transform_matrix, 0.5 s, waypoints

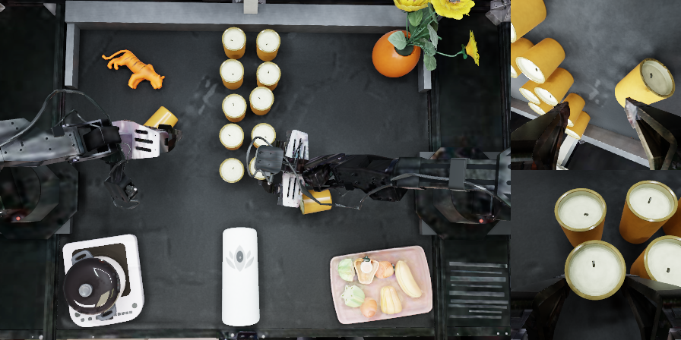R 52 -33 30, 8 62 -78, 99 -13 0, 49. L 117 171 98, 22 -50 -84, 18 86 -47, 54. Camera -9 6 856, 7 -3 -100, 0 -100 3
right matrix: 0.103 0.992 0.077 0.052 0.777 -0.128 0.617 -0.033 0.622 -0.004 -0.783 0.030; gripper: 0.049
left matrix: -0.959 0.181 0.217 0.117 0.048 0.862 -0.504 0.171 -0.278 -0.473 -0.836 0.098; gripper: 0.054

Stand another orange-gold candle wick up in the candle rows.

right matrix: 0.113 0.990 0.088 0.053 0.773 -0.143 0.618 -0.035 0.624 -0.002 -0.781 0.029; gripper: 0.007
left matrix: -0.848 0.498 0.180 0.143 0.452 0.859 -0.241 0.196 -0.275 -0.123 -0.954 0.095; gripper: 0.055
